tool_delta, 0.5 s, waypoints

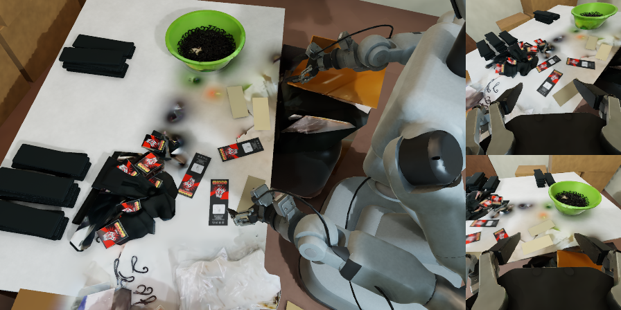R 209 957 919, -76 59 28, 34 -1 94, 100. L 31 962 421, -54 64 55, 75 7 65, 95. Camera 1192, 1 86 51, 100 -1 0

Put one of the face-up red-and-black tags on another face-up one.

L535539674475463552487
